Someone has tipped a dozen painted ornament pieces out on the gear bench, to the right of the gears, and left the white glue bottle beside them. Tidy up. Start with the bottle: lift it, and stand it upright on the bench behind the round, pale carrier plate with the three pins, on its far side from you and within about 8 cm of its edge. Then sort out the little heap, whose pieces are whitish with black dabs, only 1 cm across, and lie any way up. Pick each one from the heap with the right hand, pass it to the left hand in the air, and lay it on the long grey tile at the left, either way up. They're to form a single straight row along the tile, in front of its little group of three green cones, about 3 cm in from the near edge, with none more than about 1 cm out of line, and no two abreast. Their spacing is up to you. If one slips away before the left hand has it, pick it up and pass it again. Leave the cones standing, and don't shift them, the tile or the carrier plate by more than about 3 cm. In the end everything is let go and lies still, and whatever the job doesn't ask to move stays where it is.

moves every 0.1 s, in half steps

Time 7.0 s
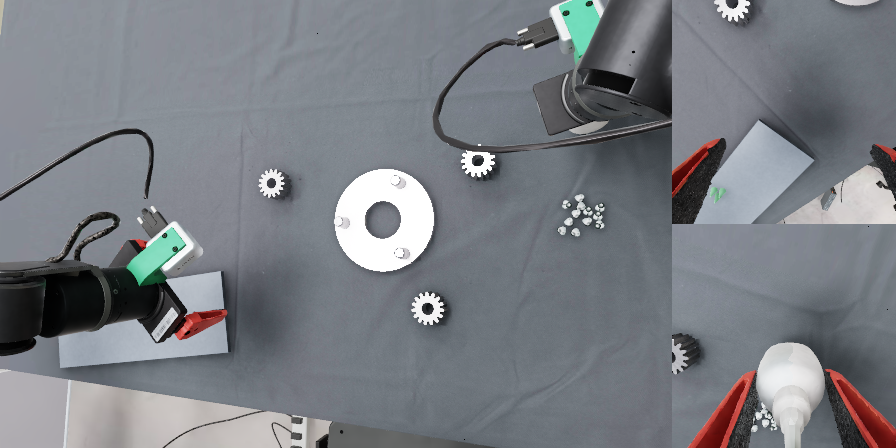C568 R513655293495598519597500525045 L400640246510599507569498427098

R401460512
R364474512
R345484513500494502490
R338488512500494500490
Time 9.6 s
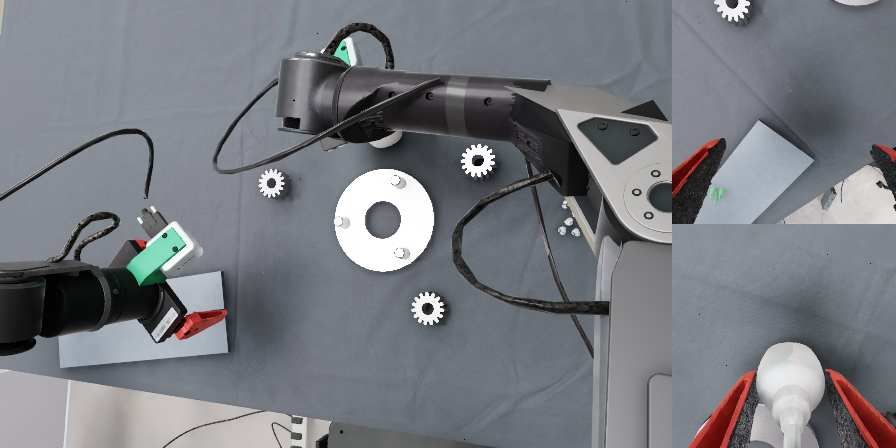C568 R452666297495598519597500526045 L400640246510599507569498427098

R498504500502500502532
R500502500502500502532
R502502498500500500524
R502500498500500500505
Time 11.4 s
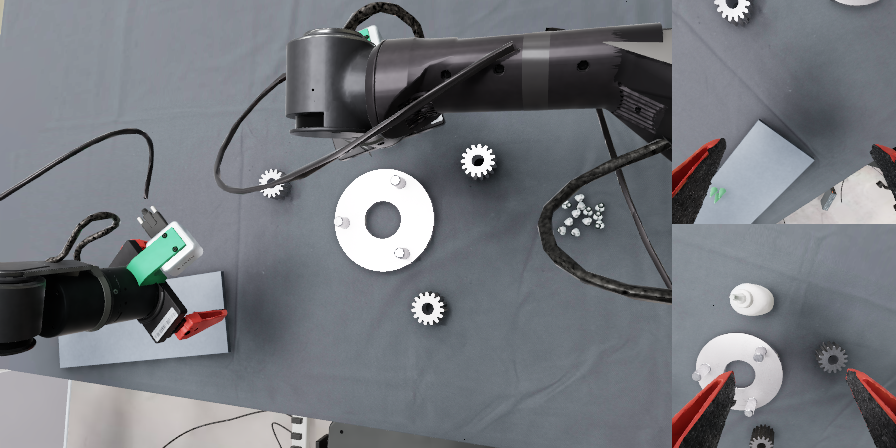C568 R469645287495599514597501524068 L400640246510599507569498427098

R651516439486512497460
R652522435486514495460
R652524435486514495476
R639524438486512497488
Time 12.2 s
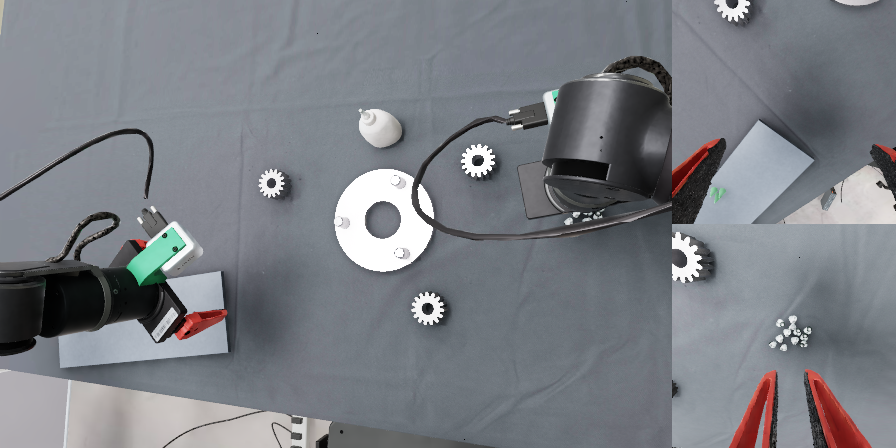C568 R510652268500600500599500513018 L400640246510599507569498427098

R504528494
R498522496
R498514498
R496506500
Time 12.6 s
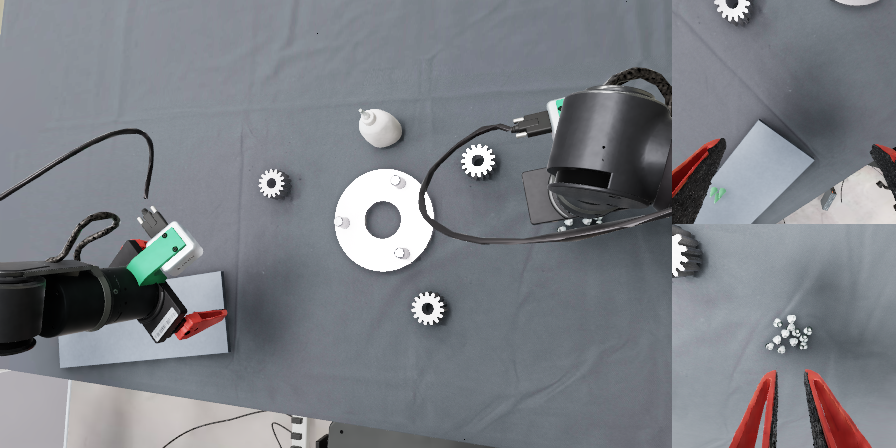C568 R511656267500600500599500513018 L400640246510599507569498427098

R496504500
R496502502
hold
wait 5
R500502498500506500500
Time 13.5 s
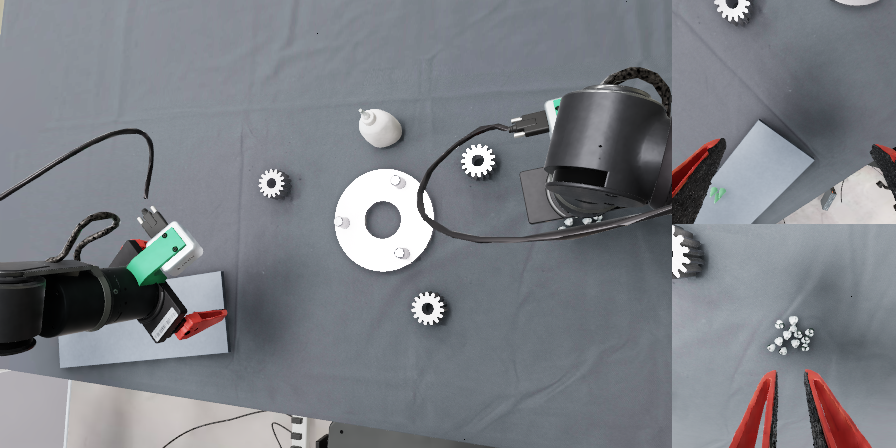C568 R510656267500600500599500513018 L400640246510599507569498427098

R500502498500510500500
R496508496500530500500
R494512492500550500500
R489518489500566500500
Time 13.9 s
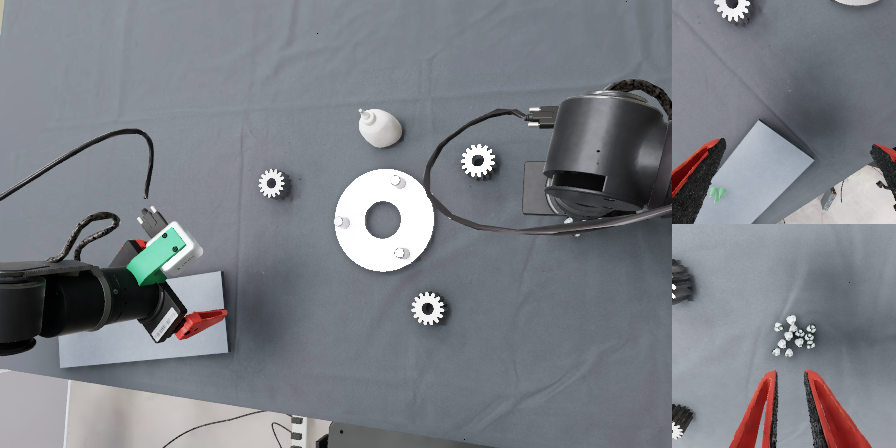C568 R510658266500600500599500483018 L400640246510599507569498427098

R487522487500578500500
R487522483500582502500
R487522481498582502500
R489522483498574500500
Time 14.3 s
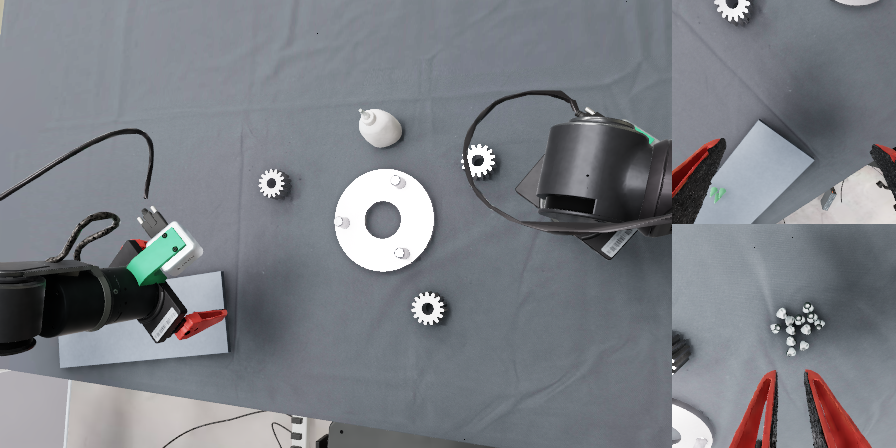C568 R508662264500600500570500428018 L400640246510599507569498427098

R489522485500566500500
R489522487500542500500
R493522490498522500500
R496524494498510500500
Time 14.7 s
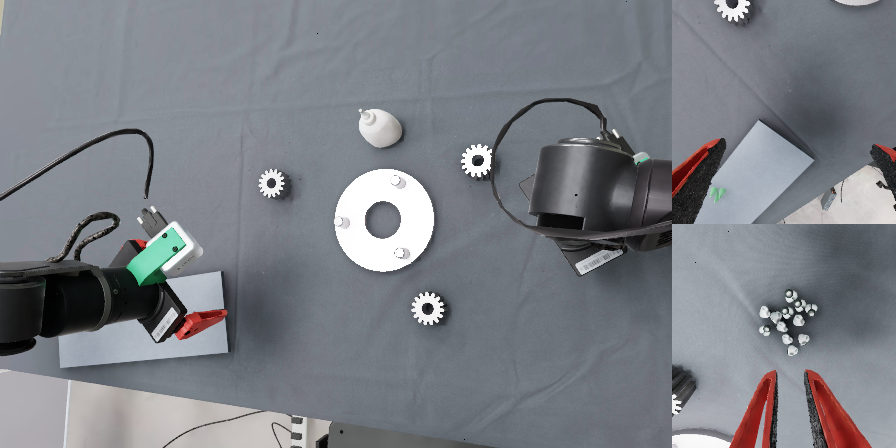C568 R506666262500600500548500412018 L400640246510599507569498427098

R496526498
R498520498
R498512496
R500504498
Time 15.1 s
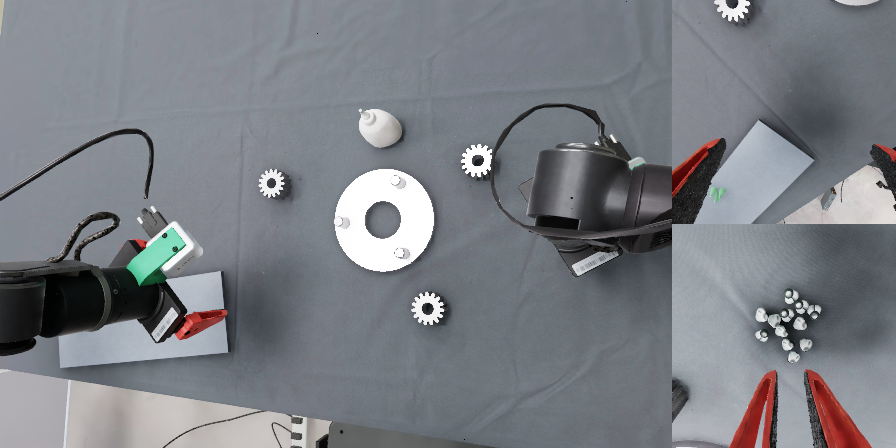C568 R506669262500600500546500411018 L400640246510599507569498427098

hold
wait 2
R500506500
R500510498
R500518494 L502500500496504500460
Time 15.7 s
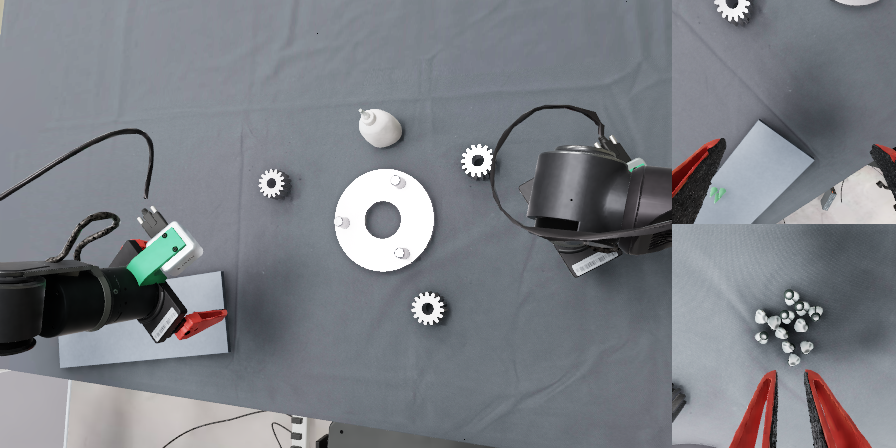C568 R506671262500600500546500411018 L400640246510599507568498427091

R500526492 L502500500494508498460
R500528494 L508502500482522493460
R498526494 L514504495469538490460
R498518496 L516504499461546478467
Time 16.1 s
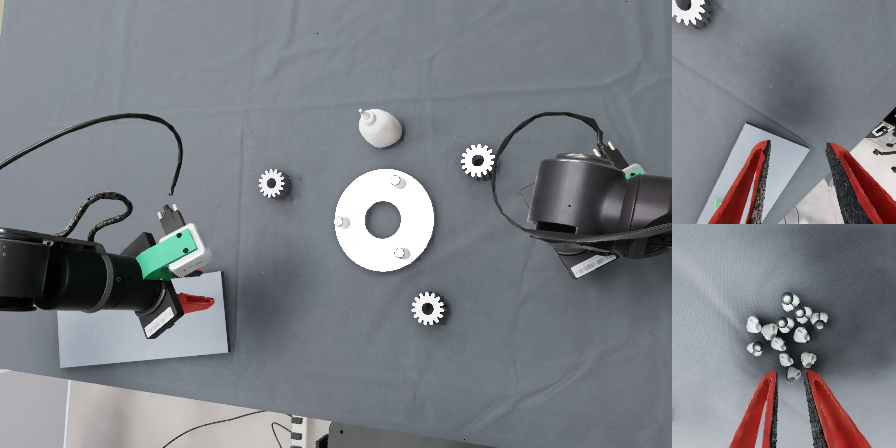C568 R506675261500600500546500411018 L402640244516598487549481415032

R498510496 L522506499452554469483
R500504498500500500482 L524508501455546459495
R500502500500500500482 L530508496457542450500
R500502498500500500493 L528510492463532444500
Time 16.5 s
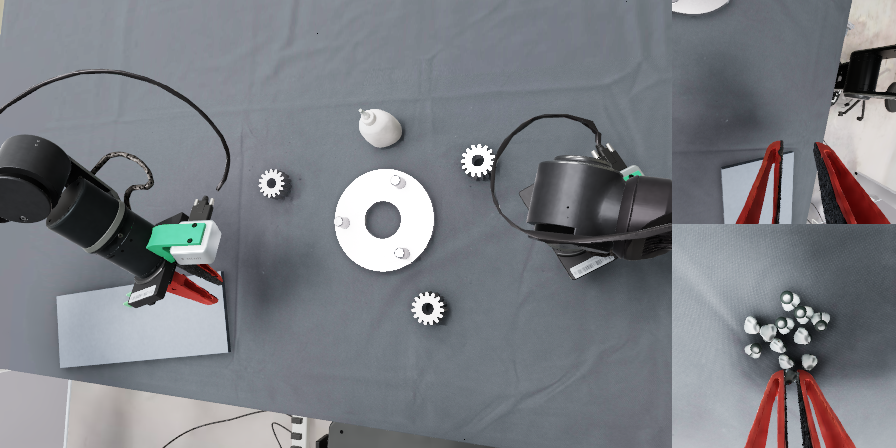C568 R505676261500600500546500411008 L406641243534580451504447416021

R500502498500500500493 L530510494468524440500
R500496498500500500493 L528512494476516435500
R500488498 L530512494480508433500
R498468500 L528512492488496437500
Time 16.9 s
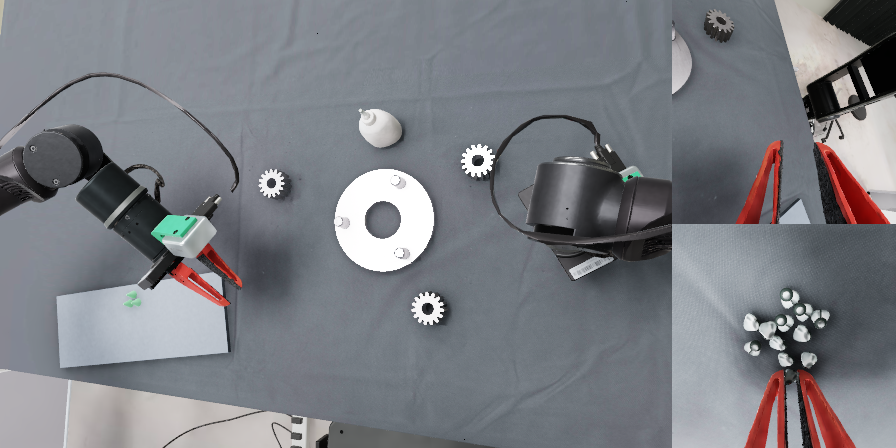C568 R505675261499600499546500411008 L412642242558550436465444425021

R496452498500498502493 L528512494494488438500
R472446498507486514493 L524510495501478442500
R449450491511478523493 L520514497505470448500
R413452477516464539493 L516514495511464455500
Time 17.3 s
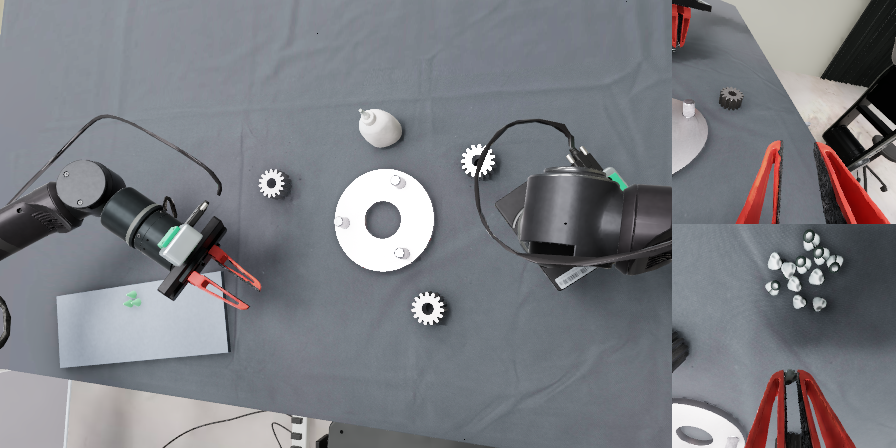C568 R496666258486599503557511418008 L419643242582522448457465417021

R388454469521454549493 L516514495516460463500
R380456463525452553493 L516512491522458473500
R375460457527452554493 L516512493525454481500
R373466451529454554493 L512510491523458491500
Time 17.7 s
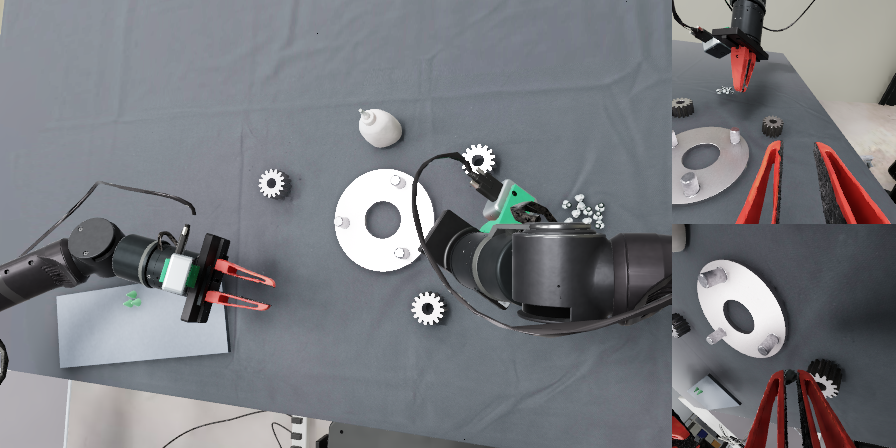C568 R470657253447584511569550448008 L424645242597512478480490403021

R369472450531454556493 L510512491522462501500
R367478446533456556493 L514510491514476503500
R367482446533460556493 L516510491506486502500
R385490451527468549493 L522510497504494500500
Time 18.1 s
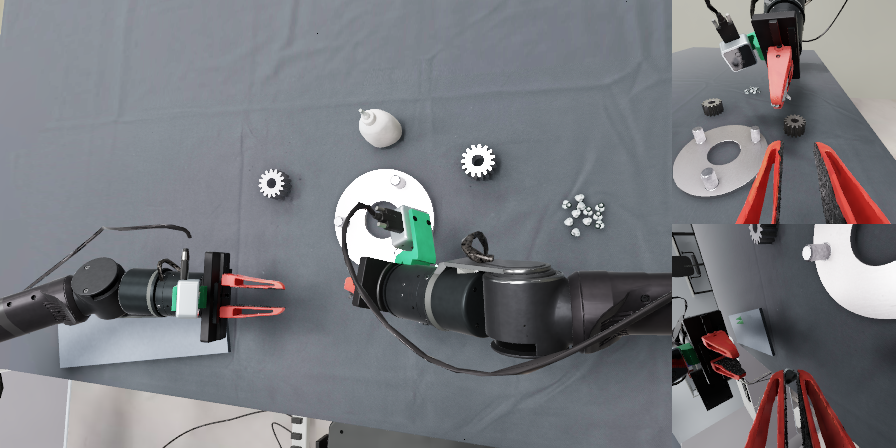C568 R445651245416553509552584486008 L426647242599514496495500400021

R399494456523474543493 L526512494
R436498470514484527493 L522508497
R465500480503494514493 L516506497
R486498493 L506504500
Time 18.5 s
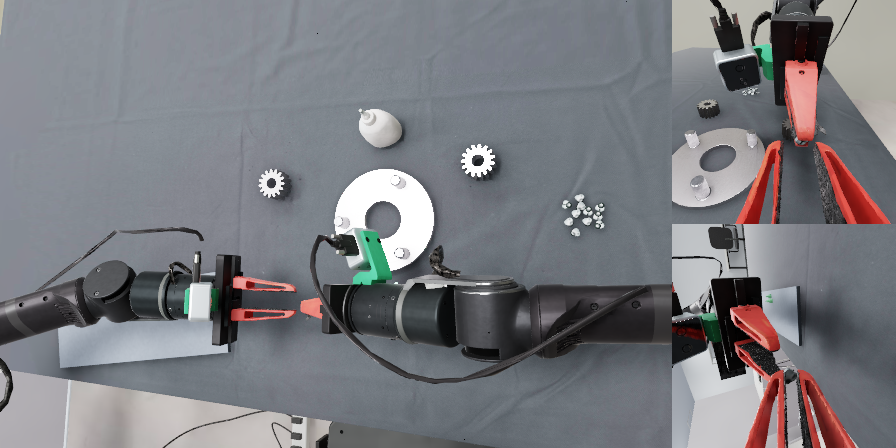C568 R433650240407537504537593498008 L430648241599513495495500400021

R496500498 L502504502
L502504500
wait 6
L502500500
L506500498
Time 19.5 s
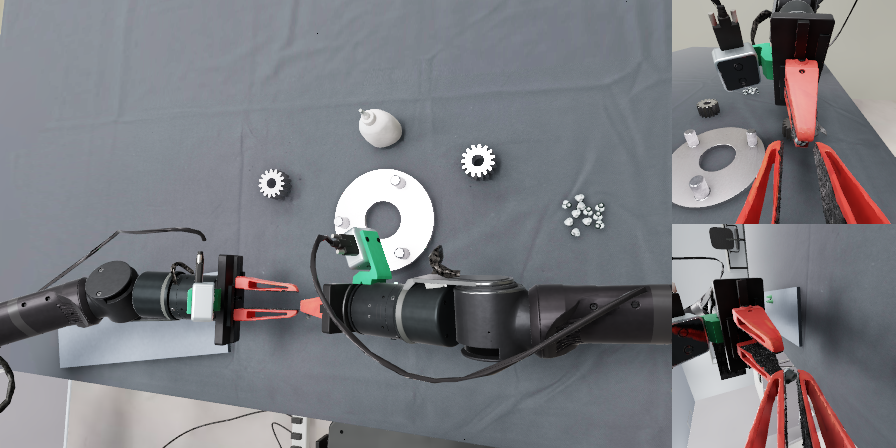C568 R433650240407537504537593498008 L430648241599514496496500400021

L514498495
L521496491
L519494489
L513496489
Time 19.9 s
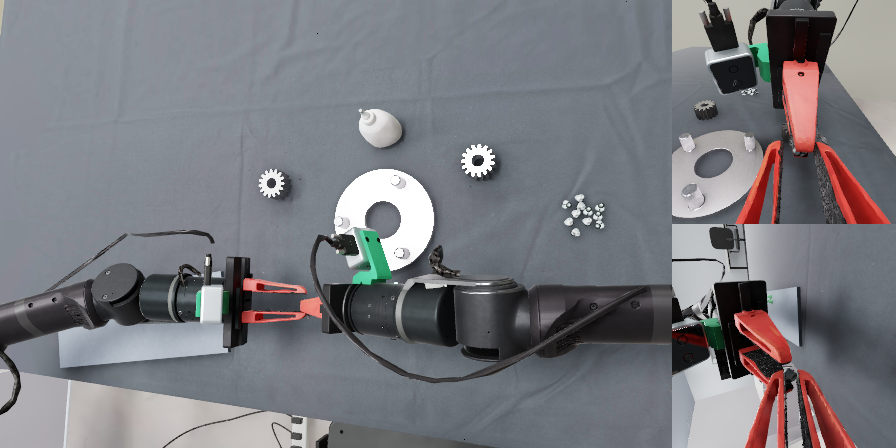C568 R433650240407537504537593498008 L433648240599514496496500400021

L508498494498500500479
L504496496500500500479
L502496498500500500490
L502494498500500500490
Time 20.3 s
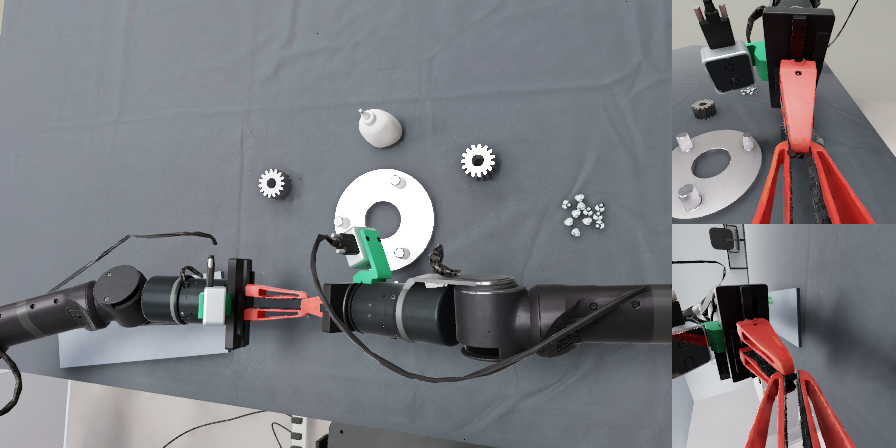C568 R433650240407537505537593499008 L433649240599515496496500400011

L502494498500502500490
L502494498
L502496498
R500500500500500500514
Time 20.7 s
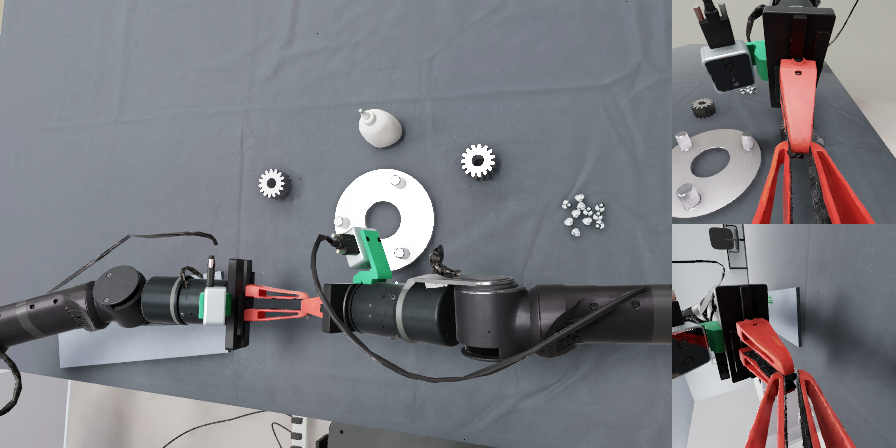C568 R433650240407537505537593499010 L433649240599515496496500400009

R500500500500500500511
R500500500500500500507 L502498500500500498493
L498500502500498500493
L498502500498500500493
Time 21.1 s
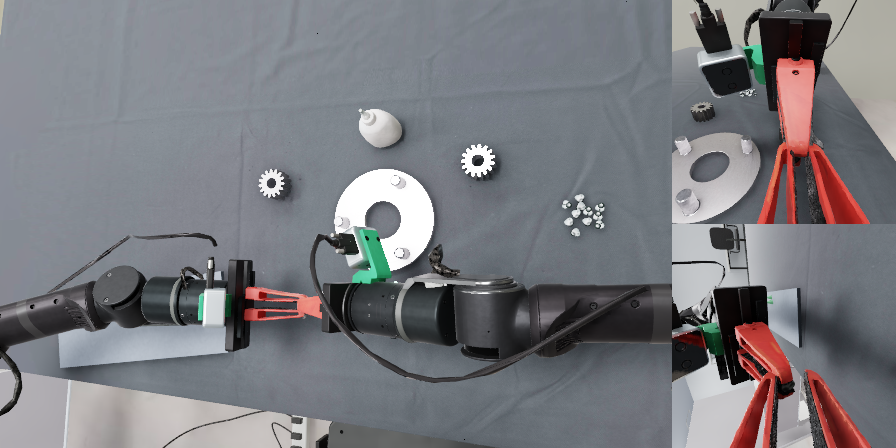C568 R433650240407537505537593499018 L434648239599514496496500400008

hold
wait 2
R502500500 L496502502
R506500500 L494500502
R516496501500500498500 L484500501
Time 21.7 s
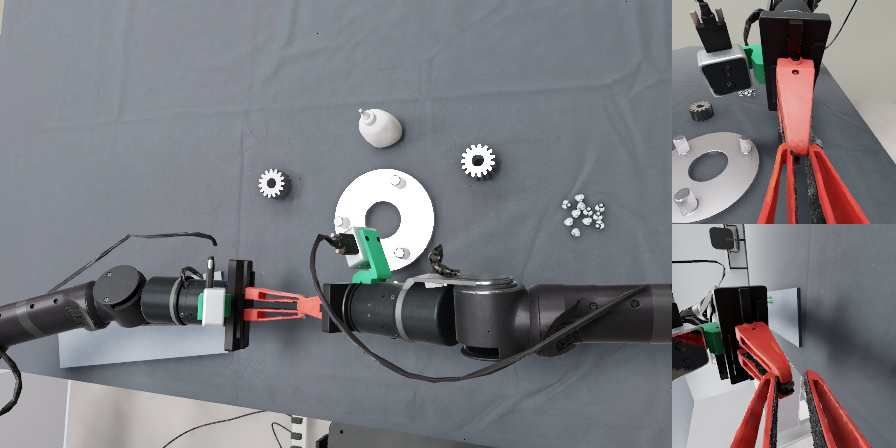C568 R434650240407537504537593498018 L433648239599514495495499400008

R524492501 L476498501500502500493
R551498511499504484500 L462502498496514500493
R571504522498506472500 L456504497492524498493
R600506536499510456500 L446510497490538505493
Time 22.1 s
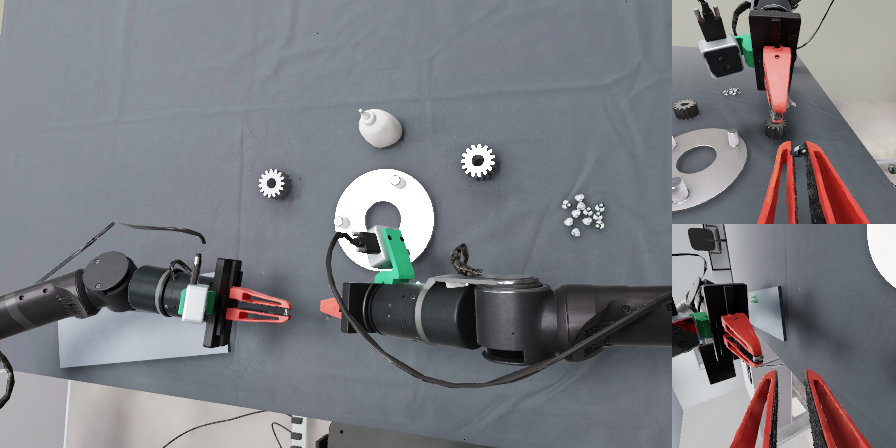C568 R443651240413550505550587495018 L426648237597512480481494402008

R623512545499514444500 L440514494487550511493
R635510550499514442500 L438514496489554525493
R639512554498514440500 L442512493492554537493
R639516554496514440500 L440510494501546548493
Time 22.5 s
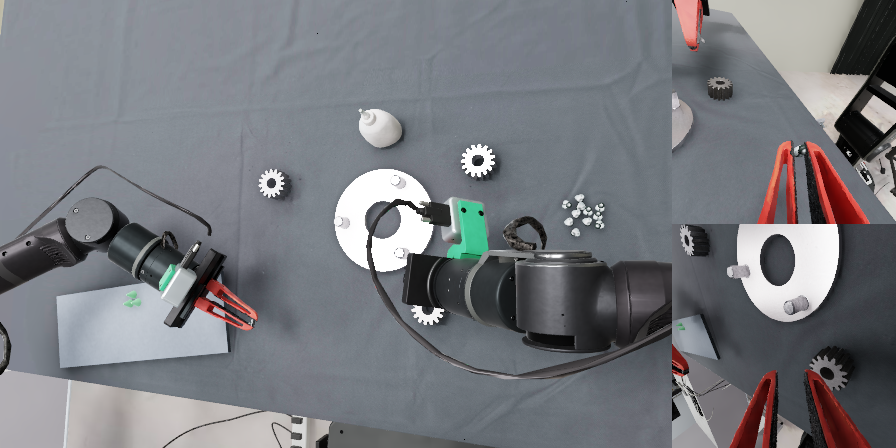C568 R470656247442581507580558486018 L412652234579528445450476417008

R635518552495514442500 L440510496507540556493
R633522550493514444500 L437506492514528563493
R633528550491514444500 L437508492522518569493
R621528545491512450500 L433506490532504572493
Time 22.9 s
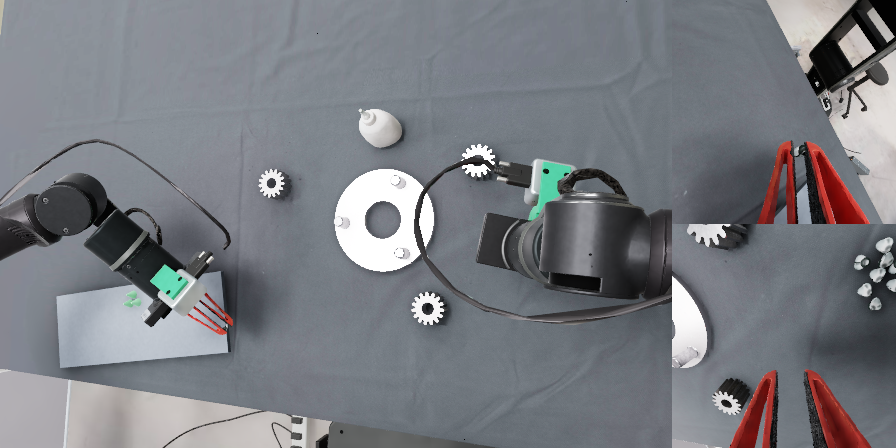C568 R493661254476597505594525476018 L401655232549559437451459423008

R606528538491512454500 L429508492540492574493
R570526526492508470500 L429506488548478567493
R535524516495504484500 L431506488556468563493
R512524507498502494500 L435504486555462549493
